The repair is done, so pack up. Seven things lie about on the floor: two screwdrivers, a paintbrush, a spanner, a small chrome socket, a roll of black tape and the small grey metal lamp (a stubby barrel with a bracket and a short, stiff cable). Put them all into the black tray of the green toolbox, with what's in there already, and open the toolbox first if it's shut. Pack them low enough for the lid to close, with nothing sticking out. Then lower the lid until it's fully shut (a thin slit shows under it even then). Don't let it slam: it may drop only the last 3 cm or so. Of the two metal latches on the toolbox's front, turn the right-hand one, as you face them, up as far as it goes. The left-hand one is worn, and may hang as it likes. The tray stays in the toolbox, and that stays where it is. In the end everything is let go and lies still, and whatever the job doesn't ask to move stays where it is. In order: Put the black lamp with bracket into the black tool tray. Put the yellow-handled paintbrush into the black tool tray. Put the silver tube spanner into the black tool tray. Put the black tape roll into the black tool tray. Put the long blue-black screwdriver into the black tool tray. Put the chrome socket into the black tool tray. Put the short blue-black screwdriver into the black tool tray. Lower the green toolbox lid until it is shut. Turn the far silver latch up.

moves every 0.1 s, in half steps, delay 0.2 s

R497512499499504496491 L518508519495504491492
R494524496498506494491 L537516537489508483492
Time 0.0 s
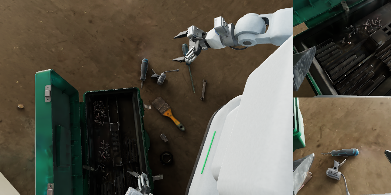C573 R523719365422562513515498599101e657627337 L470720236432563538551504586102e598640167

R491526493498506494484 L544510554490510480482
R494526496498506494489 L545510558490510480486e465524487
R495520498499506496493 L536508551492508484491e460524485
R492522496499506496489 L538510552490510485486
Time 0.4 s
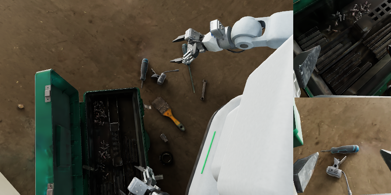C573 R522723365425565515518498598088e655630336 L478724243443574535556503583088e595642167

R492526495498506494490 L543514552489510481488
R492522496498506494493 L538510550492508484491
R492524496498508494488 L535510549489514487486
R492530495498508494489 L544516556489514483488e289534459
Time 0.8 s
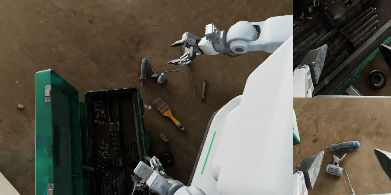C573 R520728364429568517523499597075e653634335 L488728253457585532560501580072e577649161

R491528493496506495492 L538514552490514485491e330532497
R492528495498506494488 L533518550488512485488
R492528495498508494490 L537524554489510483489
R492528490498508494492 L535524555490510485493
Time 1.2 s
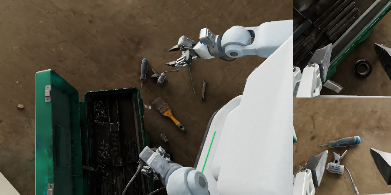C573 R519734363433571520528499596063e650639333 L497732263471592527566498575057e544655156

R491528493498508494492 L532526552491510486491e414532562
R489528493497508492493 L533532554491510486493e425530568
R489528493497508492495 L528534552490508489495
R488526492496508495493 L528536552491506488495
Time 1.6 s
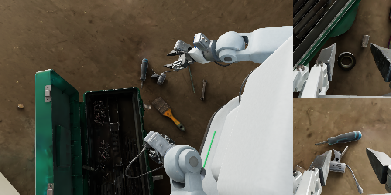C573 R518740362438575522533499594051e647644331 L505738274485596522570495571045e528663168

R490530491496508495494 L530540551491506486500e456522570
R490528491498506494495 L524542547491506488500e453516569
R490528491497506492495e478520504 L520544548493506492500
R490528491497508492500e477520506 L524548547493506492500
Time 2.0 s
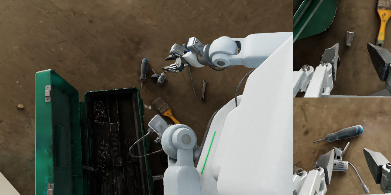C573 R516745361442578524538500593045e643650329 L512745285495598517573492568041e520668182

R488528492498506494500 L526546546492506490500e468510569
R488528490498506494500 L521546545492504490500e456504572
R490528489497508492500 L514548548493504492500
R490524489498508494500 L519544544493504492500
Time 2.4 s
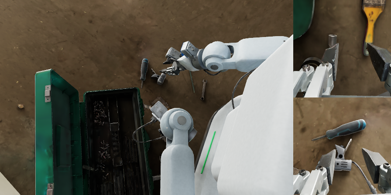C573 R514751359447581526542499591041e639654328 L518754295502599513574490566041e516671195

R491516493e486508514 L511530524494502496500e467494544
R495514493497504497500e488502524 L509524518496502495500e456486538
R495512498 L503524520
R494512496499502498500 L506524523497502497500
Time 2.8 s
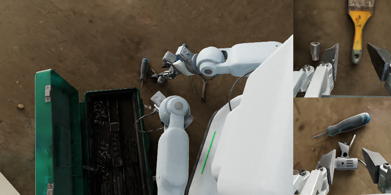C573 R512755358451583526546499589041e635657328 L521761302508599510575488565041e511671206

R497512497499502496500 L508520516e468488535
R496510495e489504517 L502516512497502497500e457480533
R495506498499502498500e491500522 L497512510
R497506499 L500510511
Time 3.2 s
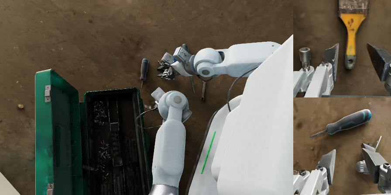C573 R511757357453584526547500588041e634658329 L523764306510599508576487564041e506669212

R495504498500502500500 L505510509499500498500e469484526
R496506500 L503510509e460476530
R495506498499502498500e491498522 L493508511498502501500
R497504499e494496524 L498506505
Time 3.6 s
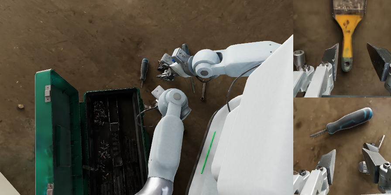C573 R511758357454585527548499588041e632658332 L524766308512599507576486564041e501667217

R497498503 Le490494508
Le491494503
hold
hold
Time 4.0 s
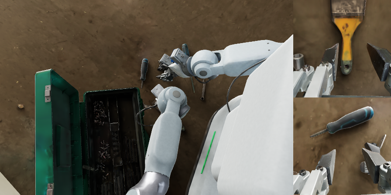C573 R511759356455585526548499587041e632658334 L524767308512599507576487564041e499665219

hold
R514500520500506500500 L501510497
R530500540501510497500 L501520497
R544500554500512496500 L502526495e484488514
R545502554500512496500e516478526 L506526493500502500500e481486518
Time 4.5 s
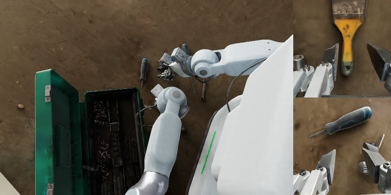C573 R512758359455585527550499586041e632657334 L524768308512599507576487564041e498665220

R522530537501508497500e493494528 L496522495
R501560519 L497520497
R492572503 L499516498
R494550502 L503518497e491492516
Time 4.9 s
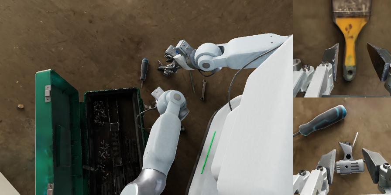C573 R517763368459586531556497583041e632656338 L524773308512599507577487563041e496663222

R498530501 L506520498e490490519
R497512499498500501460 L497512499498502501460
R499506498497500499460e496500508 L496504500498502501460
R501504497499500498470 L498500501500500500471
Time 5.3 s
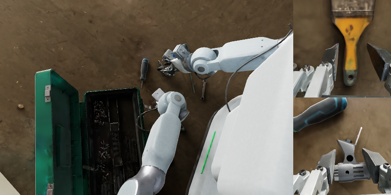C573 R516770369459586531556497583030e628659338 L525776307512599507577487563030e495662224

R501502497500498500478 L500500500500500500483
R503502497500500500478 L500500500500500500483
R504502499500500500478 L502500499500500500483
R499462492 L500460496
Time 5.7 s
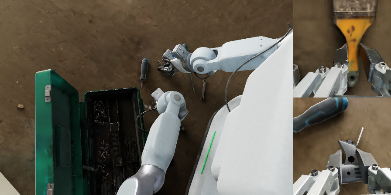C573 R516770368459586530556498583022e629658339 L525776308512599506577487563018e494662224

R495422487 L501420491
R473388474501484504490 L499392492500510506490
R461380465502470506490 L502384489500522511490
R473424474501478504490e512460555 L507426495500516506490
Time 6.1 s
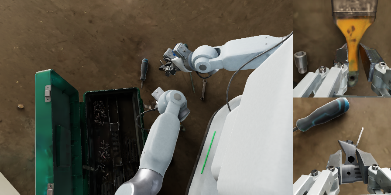C573 R516759365459586529553497585022e631655341 L524764304510599504578490562018e491660221

R486468490501492502490e500480534 L504474500501506502490
R497496497
R493496498
R494494500
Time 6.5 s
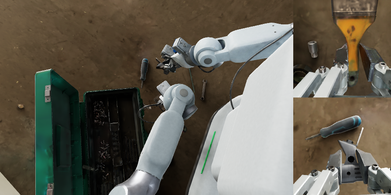C573 R513750362456586525544496589022e634650347 L525755304507600503583492556018e488658221

R494496502
R496496501
hold
hold
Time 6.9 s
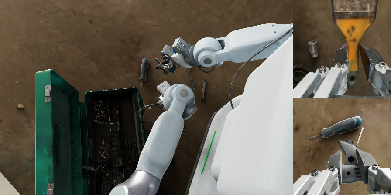C573 R513750362456586525544497590022e633649349 L525755304507600503583492556018e487657221

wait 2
R491490488501490502490 L498486494500506500490
R485480478501478502490 L497474486499512503490
R479470465501468502490e488460571 L494466483499514503490e459462509
R475464460503462501490e479452582 L497464482499514503490e451452516
R471462457503460501490 L486460480498516507490
R473464455501460502490 L490456474498518505490
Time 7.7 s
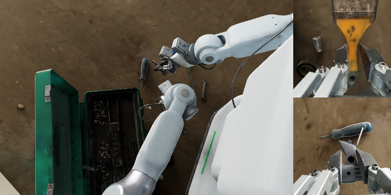C573 R509744356450585517526496597022e631643358 L524749301506600501587494548018e482652221

R473464457501460502490e467456566 L490454472498520505490e455446510
R474464458503460501490e460456566 L488454473498520505490e449434517
R473462457503460501490 L481454473498520505490
R475462456501460502490 L483456470500520504490
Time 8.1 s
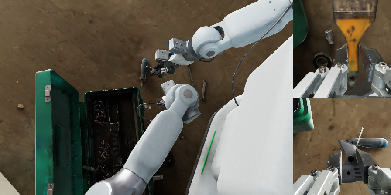C573 R504737348447585503497495600022e626635370 L521740296502600498593499536018e474643223

R474462458501460502490 L473462467500516504490e458432503
R473464463503462501490 L470466466498516505490e456422508
R472466459503462501490e454476536 L458468467498516507490
R474466458503462501490e453478534 L463472465499514503490
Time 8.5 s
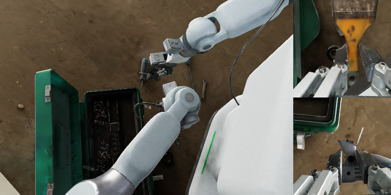C573 R500730339447584488469494595022e618630379 L516732290498600496597502525018e467631223

R473472461503460503490 L457482465499510503490e470434483
R475478460501460502490 L454490468499508503490e471426491
R475486462501462502490 L446494469499506503490
R470488460501462502490 L447498466499504503490
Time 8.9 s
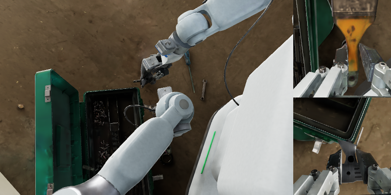C573 R496724331452584475444492582022e610628384 L508728283497600496599504516018e461619220

R471496457501462502490 L451502467e485446476
R470500460501462502490 L455504465500504500490e486440484
R475508460503462501490 L446504464
R473512461503462501490 L451508459
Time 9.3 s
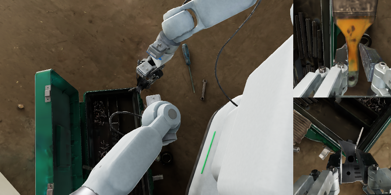C573 R492723323460584463423491563022e600631385 L498729277496600496599505513018e458610215

R474516458501462502490 L459510458498502501490e492458479
R473518461501462502490 L462512456e493450492
R475520462503462501490 L460514455499504503490
R473520461503462501490 L467516450
